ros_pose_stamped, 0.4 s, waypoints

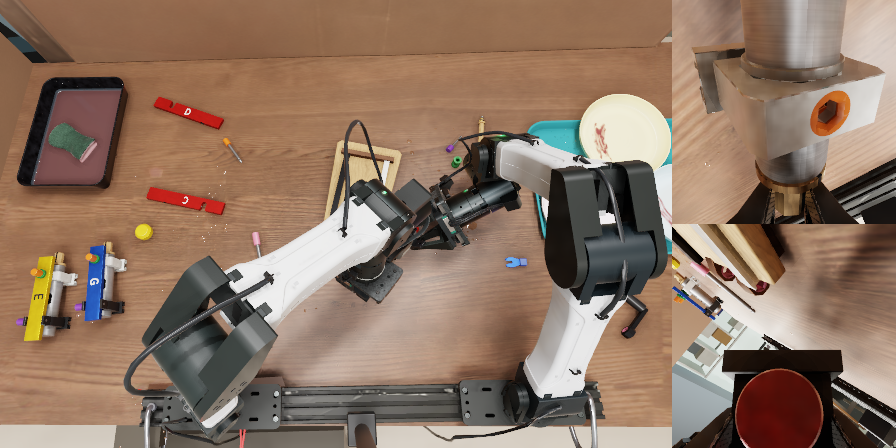R 283 -82 77, -32 84 -44, -59 -54 -60, 42. L 183 10 94, -24 5 -97, -62 -78 12, 14. Camera 63 38 795, 33 2 -95, -2 -100 -3
right_pose: {position: {x: 0.2832, y: -0.0815, z: 0.0771}, orientation: {x: -0.824, y: 0.198, z: 0.300, w: 0.437}}
right_gripper: {position: 0.0418}
left_pose: {position: {x: 0.1835, y: 0.0099, z: 0.0939}, orientation: {x: 0.934, y: -0.335, z: -0.122, w: 0.019}}
left_gripper: {position: 0.0145}

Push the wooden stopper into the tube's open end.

right_pose: {position: {x: 0.2837, y: -0.0821, z: 0.0769}, orientation: {x: -0.825, y: 0.198, z: 0.299, w: 0.438}}
right_gripper: {position: 0.0000}
left_pose: {position: {x: 0.1848, y: 0.0094, z: 0.0932}, orientation: {x: 0.932, y: -0.340, z: -0.122, w: 0.018}}
left_gripper: {position: 0.0428}
